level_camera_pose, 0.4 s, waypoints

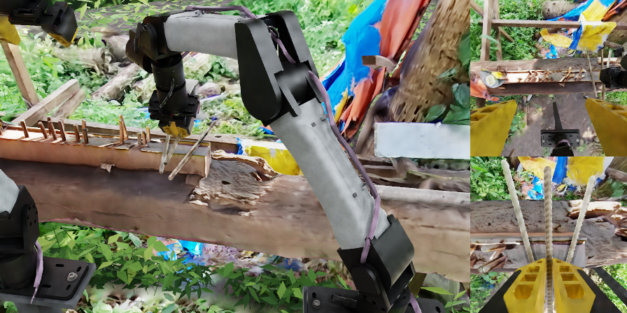R -121 415 693, 1 97 25, 99 2 -14, 8. L -352 205 670, 6 88 46, 99 1 -14, 94. Camera 516, 0 57 82, 100 0 0
R470604423501597525599502486008 L412551417506588546599501486094

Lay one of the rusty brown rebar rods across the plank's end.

R470606424505596526599500484000
